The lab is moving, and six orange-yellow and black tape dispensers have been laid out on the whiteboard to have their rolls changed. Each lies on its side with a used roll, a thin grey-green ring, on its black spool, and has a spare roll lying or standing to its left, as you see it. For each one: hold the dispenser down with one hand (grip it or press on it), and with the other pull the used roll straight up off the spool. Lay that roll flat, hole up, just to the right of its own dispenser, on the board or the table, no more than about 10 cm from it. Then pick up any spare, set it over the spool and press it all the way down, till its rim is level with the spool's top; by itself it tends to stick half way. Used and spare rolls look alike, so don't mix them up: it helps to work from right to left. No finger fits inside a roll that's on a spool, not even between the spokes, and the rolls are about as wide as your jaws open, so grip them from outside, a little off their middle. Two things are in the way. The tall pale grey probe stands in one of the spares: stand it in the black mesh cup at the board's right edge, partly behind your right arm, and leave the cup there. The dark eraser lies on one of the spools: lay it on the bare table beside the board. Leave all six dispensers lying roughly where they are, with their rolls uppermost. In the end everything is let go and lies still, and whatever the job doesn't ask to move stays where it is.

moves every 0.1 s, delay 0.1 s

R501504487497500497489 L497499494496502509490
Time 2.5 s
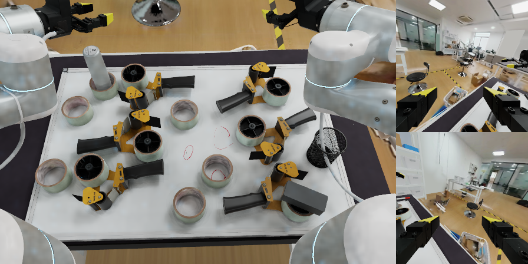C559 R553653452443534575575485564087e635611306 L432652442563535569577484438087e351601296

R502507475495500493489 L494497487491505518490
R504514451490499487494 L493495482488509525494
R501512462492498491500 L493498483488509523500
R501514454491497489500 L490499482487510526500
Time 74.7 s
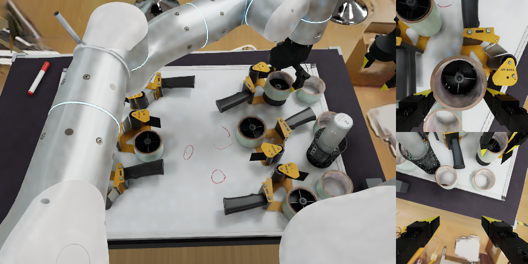C559 R628685406491600499472498596086e623556299 L569706418498600497456502590085e463613360

L498516498
L498512498
L498509499
L498508499
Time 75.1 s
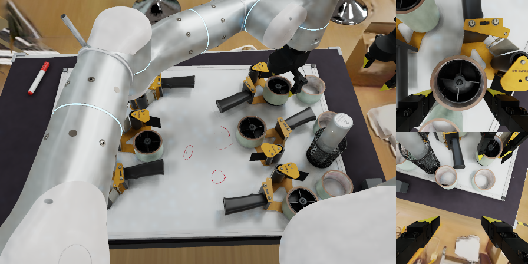C559 R628685406491600499472498596086e623556299 L569710418498600497456502590085e464615360

L498508499
L498506499
L498504499
L498502499
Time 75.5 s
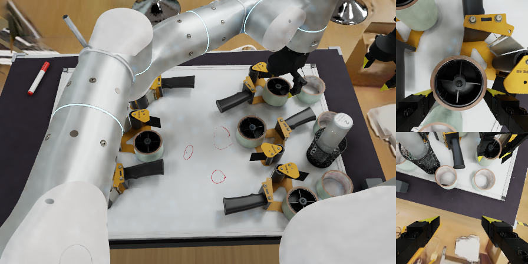C559 R628685406491600499472498596086e623556299 L568712418498600497456502590085e464615360

L498500499
Le503495499
Le503496499
L497503501
L498503500
hold
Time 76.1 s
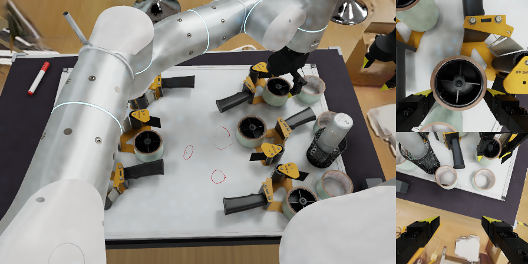C559 R628685406491600499472498596086e623556299 L568712418498600497456502590085e465614360

hold
hold
L499500500500500501514
hold
L504498502
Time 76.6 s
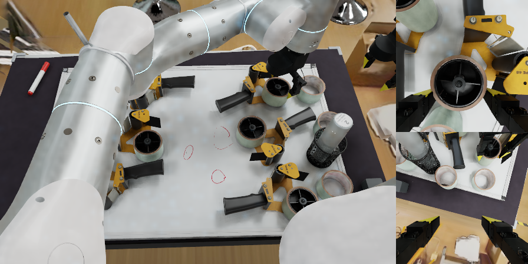C559 R628685406491600499472498596086e623556299 L568712418497600497456501590085e465614360

L507496503
R488498502500501500480 L512487505
R476497504500501501480 L514479506
R452494508500501502489 L509464505499498498500
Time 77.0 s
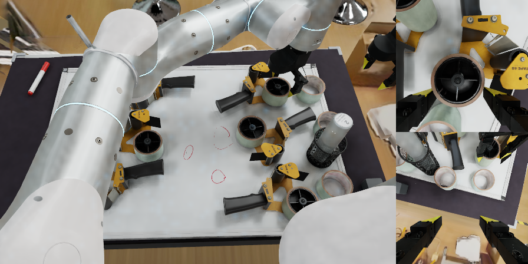C559 R626685406491600500474498596073e622555300 L569710419496600497457500590087e467615359

R434493510499502503500 L500455504500497498500
R423492510499500504500 L472460509501492498500
R422493510499500504500 L449469511502488498500
R423494510499501503500 L423484517503486502500
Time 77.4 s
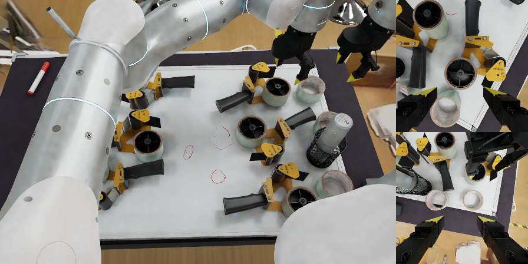C559 R602682410487599499479498598067e617552304 L566695420501600496448504585087e460607360

R423496510499501503500 L417491514502486503500
R422499510499501504500 L414496512502486504500
R422501509499501504500 L413499511502485503500
R423501509499501503500 L414502509501484502500
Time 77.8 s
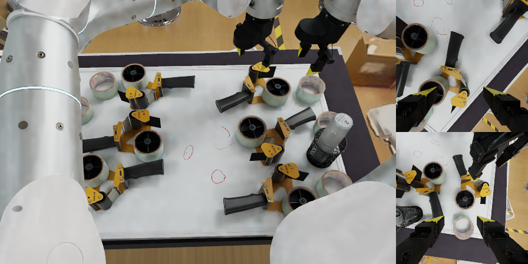C559 R573680414482598499484498599067e610550313 L538690427502600499431502572087e438589360

R423501509499501503500e473498529 L413504509500484502500e453471485
R423502509499501503500 L415505508500484502500e455476484
R424503508499500503500 L417504508500483501500
R424509508499500504500 L417504508500483501500
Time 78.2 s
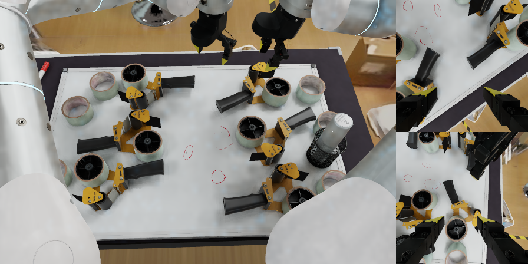C559 R544680418478598499488498599067e600550324 L507690431502600500416502554087e421577354

R426514509499501504500 L418504509500484501500
R427521508499501503500 L419507509500484501500
R428525509499501503500 L420510509500483500500
R430527508498501503500 L420512508500483500500
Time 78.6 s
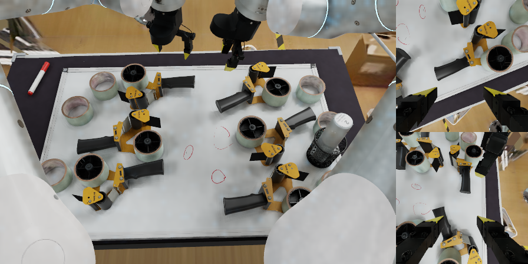C559 R516686422473596499492499600067e590556336 L476691436503600502405502533087e407571347

R432526509499502502500 L420513508499483500500
R447520508500501502500 L437510507499487500500
R461515505 L453507506500490500500
R482507504 L479503503500495500500
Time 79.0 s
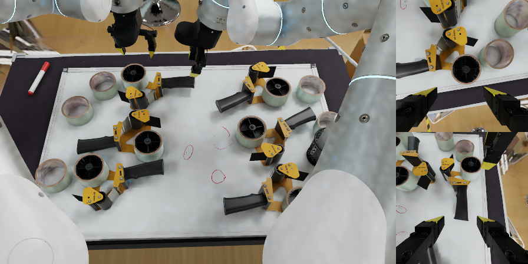C559 R492695425470595498494500600067e578564348 L449695439503600502401503513087e398570342

R494502503 L493502500
R500500502
R501500502 L503500500
L502500500
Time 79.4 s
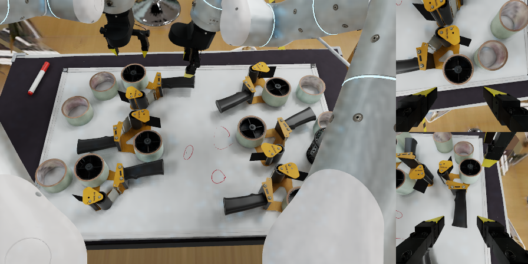C559 R489696425469595498494500600067e576566349 L445696439503600502401502510087e396571342

L502500500
L502500499
L502500499
hold
R499507500499501500500 L502507501
R498513500 L503514502500502500500
R498525498 L502525502
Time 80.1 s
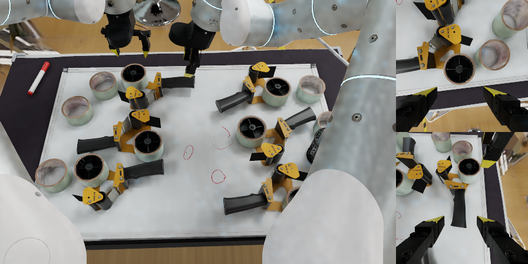C559 R489696426469595498495500600067e575566350 L446696440503600502401503510087e396571342

R498534497500501500500 L502532503500502500500
R498536495 L499530499
R498533494 L497525495
R498523498 L495517491
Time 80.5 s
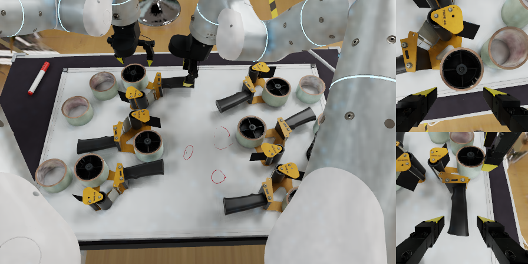C559 R488708426469595499496500600067e572573354 L448707440504600502401503513087e399577346

R500517499 L495513488
R500509500 L497509488
R501505499 L496506490
R500502500500501500460 L497503495500500501461
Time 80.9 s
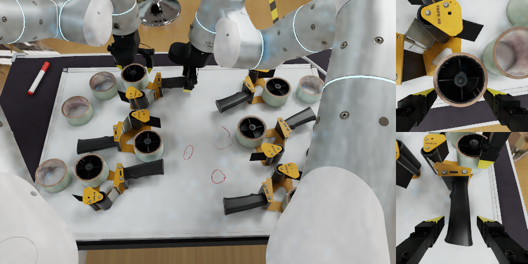C559 R487714425469595499496500600067e569576356 L447712436503600502401503513087e398578346

R500501500500501500460 L498501498500500501461
R500500499500500500467 L499500499500500500467
R500500499500500500478 L500501499500500500467
R500500499500500500478 L499501499500500500467
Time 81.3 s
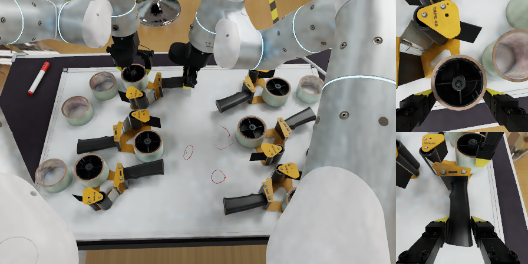C559 R487714425469595499497500600042e569576356 L447712436503600502401503513083e398578345

R500500499500500500478
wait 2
L499495499
L499490499
L499479500
L499470501
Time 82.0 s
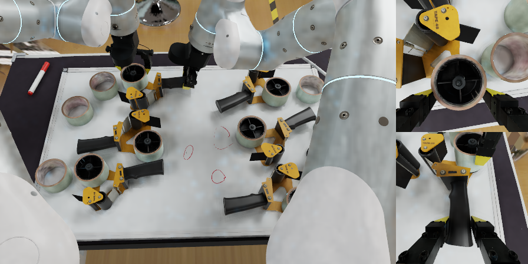C559 R487714425469595499497500600042e569576356 L447710435503600501401503513083e397576344

L500463503
L500460503
L500464504
L501470504
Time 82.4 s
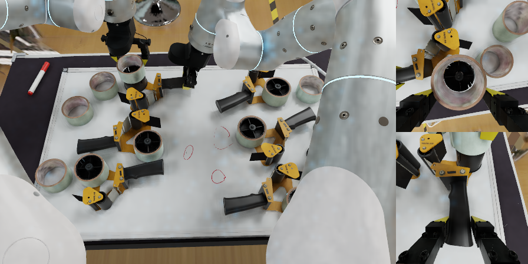C559 R487714425469595499497500600042e569576356 L446698434503600501401502513083e395570341

R500500501500500500525 L501483503
R500500501500500500525 L501493502
R500500500500500500519
L499498501
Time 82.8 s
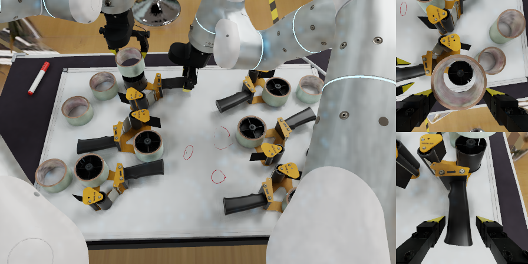C559 R487714425469595499497500600064e569576356 L446692435503600501401503513083e394567339

R501494500 L498498502
R502488500 L498498502
R504468501 L499499502
R505453500
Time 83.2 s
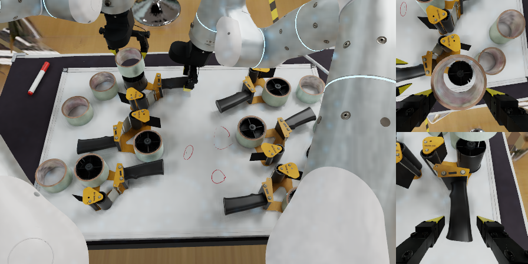C559 R488713425470595499497501600066e570575355 L446692435503600501401503513083e394567339

R506442492501500502500 L510496499500495500490
R508440481501500503500 L520494496500489500490
R510445462500500504521 L543490491499480500490
R512449451500500505521 L559487488499473500490
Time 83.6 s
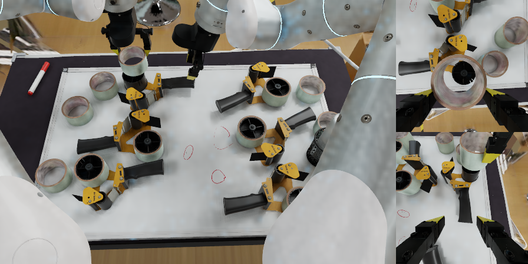C559 R492694421469595499497501600066e579563347 L449691435502600502400502503083e395566339

R514464439500499505511 L572490485499472500490
R515477433500499506500 L574494484498471499490
R517493425498499506500 L574500483498470499490
R519501423498500506500 L573503484499470500490
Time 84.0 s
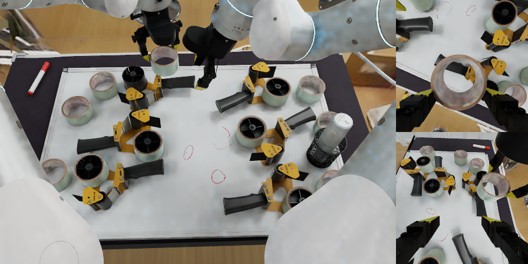C559 R498678398462592500497499600086e597552328 L475687430501600501414501450083e409561343

R519509424498500505500 L571509484499471500490
R519514424498500505500 L570513484499472500490
R514513440498500504500 L554512487499480500490e516522516
R510511455497501503500 L539509491499489500490e504525513
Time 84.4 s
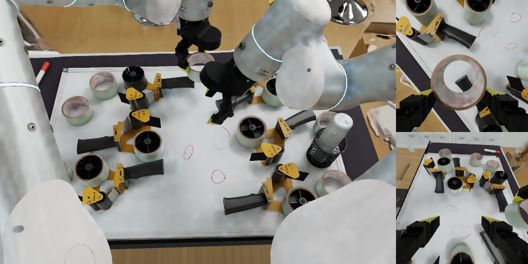C559 R506681372455589500497498600086e610552315 L500691424499600500445499416083e422563349

R504505478 L522502499500494498490
R502502491 L510499502
L502500501
hold
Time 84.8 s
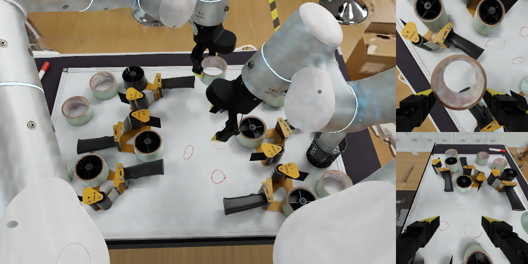C559 R508683363454589499498500600086e614553311 L507692423499600499452499412083e423568351

hold
hold
hold
hold
hold
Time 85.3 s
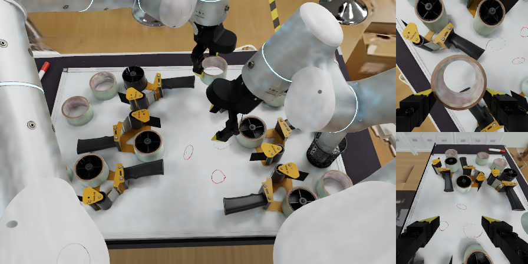C559 R508683363453588499498500600086e614553311 L507692423499600500452499412083e423568352

hold
L500508501
L499515501
L498532499
L498544499e506526510
L497545497e506527510
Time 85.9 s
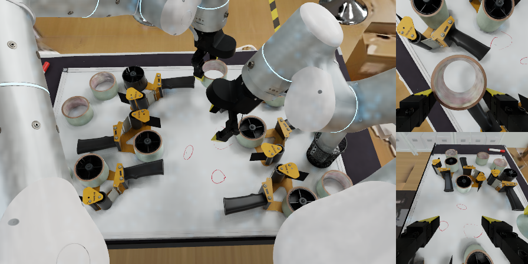C559 R508683363453588499498500600086e614553311 L508699424500600501452501412083e425572353

L497538498
L497525500
L497517500
L499509501
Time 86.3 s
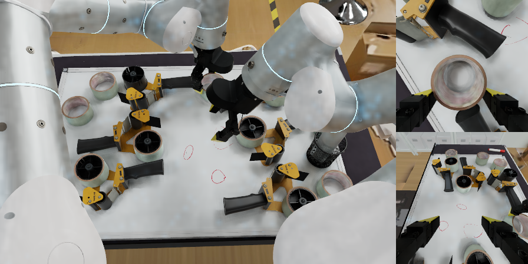C559 R508683363453588499498500600086e614553311 L507713423500600500452500412083e427579356

L499505500
L499501501500500500514
L500500501500500500506
L497498502500500500505
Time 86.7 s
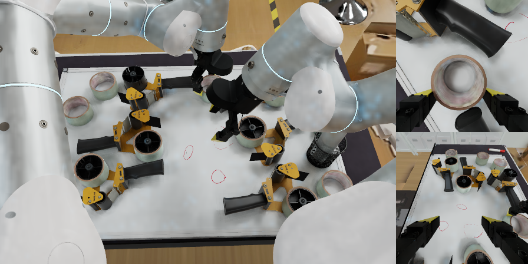C559 R508683363453588499498500600086e614553311 L507714423499600500452499412084e428580357

L494497503
L490489505
L487481507
L489465507
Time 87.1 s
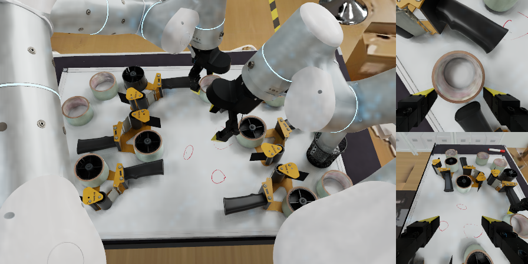C559 R508683363453588499498500600086e614553311 L505713424499600500451499413086e427579356

L492453505
L479454504501499499500
L462461503501498499500
L439475501500496500500
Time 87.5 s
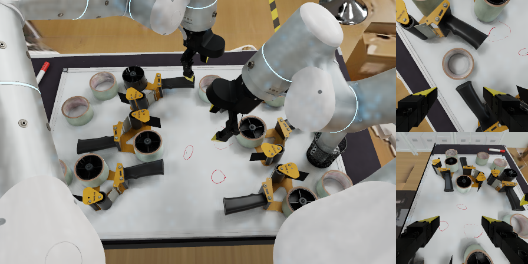C559 R508683363453588499498500600086e614553311 L498697426500600500452500412086e418571351

L427484500500496500500
L420492499500495501500
L419496499499495501500
L420499498499495501500
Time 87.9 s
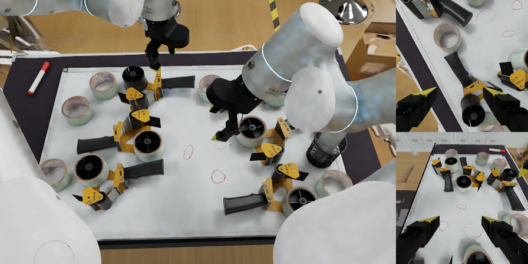C559 R508683363453588499498500600086e614553311 L472690427500600500456500410086e404563342

L420500499500494501500
L420504499500494501500
L420507499499494500500
L421511499499495500500
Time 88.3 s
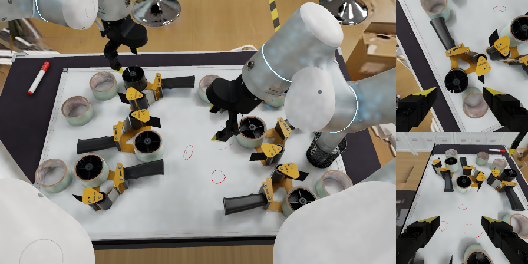C559 R508683363453588499498500600086e614553311 L442691427500600500461500408086e392561333

L421512501500494501500
L439511500500495501500
L455508500500496501500
L478503500
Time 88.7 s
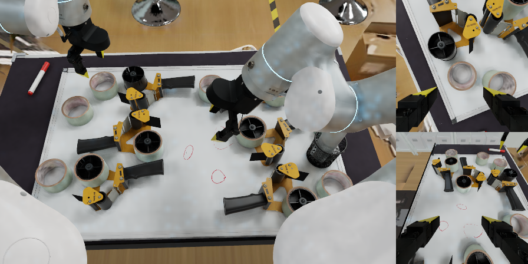C559 R508683363453588499498500600086e614553311 L417695427499600500466500406086e383563328

L491500500
L498499501
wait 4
L499505500
L498511501
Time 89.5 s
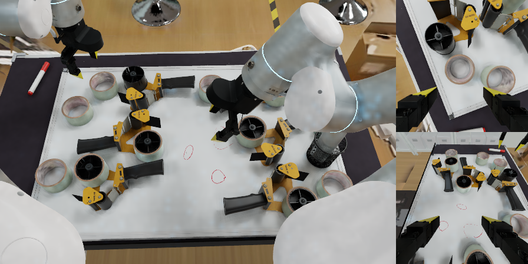C559 R508683363453588499498500600086e614553311 L413696427499600500468500405086e382564327

L497522500
L498530500
L499531498
L499528498
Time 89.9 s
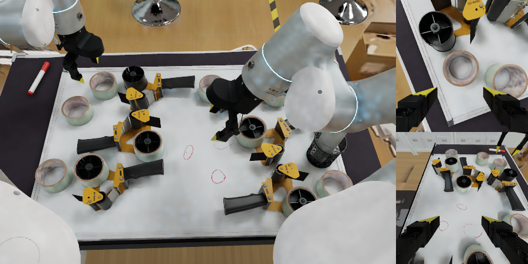C559 R508683363453588499498500600086e614553311 L412702428500600501468501405086e382568329

L503521497
L506517496
L510512496
L512510495
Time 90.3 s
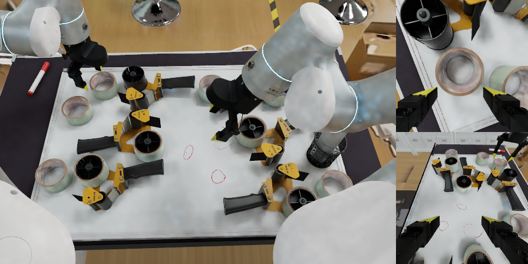C559 R508683363453588499498500600086e614553311 L413711427500600500468500405086e382573332

L510507496
L508506496
L505504497500501500462
L503502498500501500462
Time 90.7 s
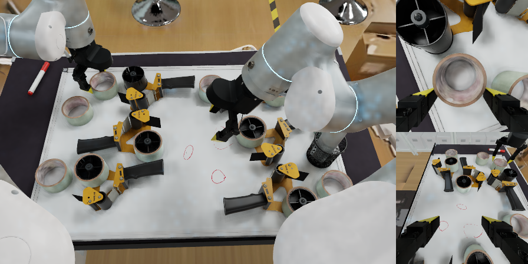C559 R508683363453588499498500600086e614553311 L416713426499600500468500405085e383574333

L503502498499500500466
L503502498499500500466
L503493498500501500466
L503485498
L502464499
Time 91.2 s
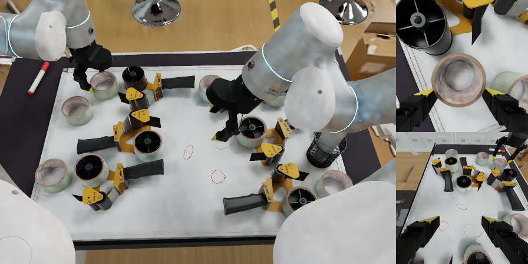C559 R508683363453588499498500600086e614553311 L416712425499600500468500405083e383572333

L501448501
L503448504
L505457504
L505478500
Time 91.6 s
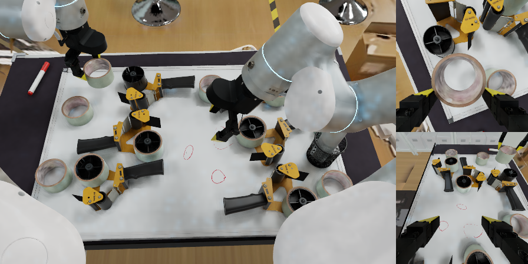C559 R508683363453588499498500600086e614553311 L416695425499600500468500405083e383563327

L504492500
L503500498e504497501
L502500499e504497502
hold
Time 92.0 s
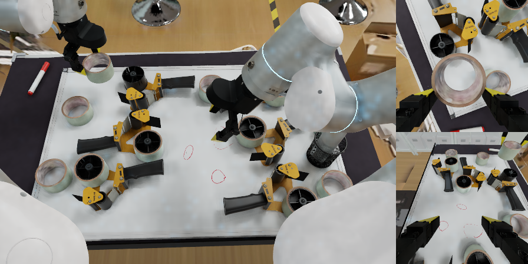C559 R508683363453588499498500600086e614553311 L416691426500600501468500405083e383560326

L501501499
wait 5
L514496503500499499490
L529493507
L551498512501499498490
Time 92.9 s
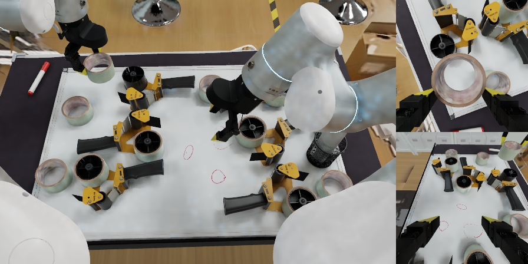C559 R508683363453588499498500600086e614553311 L419691426500600500469500405083e385560327

L564505515502499497490
L548511511
L526514506
L506508504
